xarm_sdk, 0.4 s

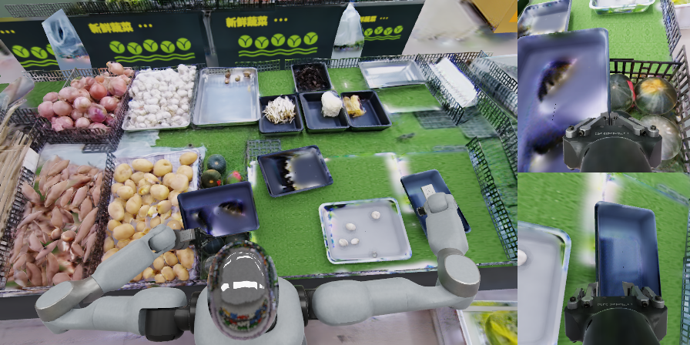R 422 -806 94, 34 -35 -87, 9 -91 40, 43. L 363 153 60, 28 -56 -78, -96 -13 -24, 3. Camera -128 -30 1363, 53 -2 -85, -6 -100 -1
right.set_servo_cartesian([421.8, -806.5, 93.6, 155.2, -15.9, 13.0])
right.set_gripper_position(362)
left.set_servo_cartesian([363.0, 153.5, 59.7, -162.7, -34.9, -92.2])
left.set_gripper_position(23)

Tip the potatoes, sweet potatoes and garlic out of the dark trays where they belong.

right.set_servo_cartesian([421.8, -806.5, 93.5, 155.1, -15.8, 13.0])
right.set_gripper_position(367)
left.set_servo_cartesian([358.9, 154.5, 69.7, -162.4, -35.0, -92.4])
left.set_gripper_position(351)
